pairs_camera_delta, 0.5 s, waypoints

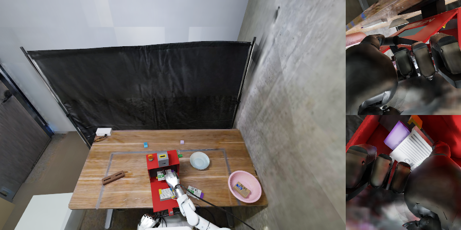R -47 448 1242, -35 8 94, 17 98 -2, 64, tips -3 -121 247, -4 -201 248, 13 -140 144, 30 -147 140, 45 -146 122. L -81 679 1111, 63 -3 78, -7 -100 2, 13, tips -36 147 235, -37 168 234, -17 145 148, 0 151 137, 18 158 128. Camera 1340, 1 -71 -71

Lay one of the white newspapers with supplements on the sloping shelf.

R: position x=-4 y=-12 z=+11 rotation rx=+0.0 ry=-0.1 rz=+0.1 grip=-43 thumb thumb_x=+0 thumb_y=+1 thumb_z=+0 index index_x=+0 index_y=+1 index_z=+0 | L: position x=-2 y=-2 z=+2 rotation rx=+0.2 ry=-0.4 rz=-0.2 grip=-13 thumb thumb_x=+0 thumb_y=+0 thumb_z=+0 index index_x=+0 index_y=+0 index_z=+0 ring ring_x=+0 ring_y=+0 ring_z=+0 little little_x=+0 little_y=+0 little_z=+0
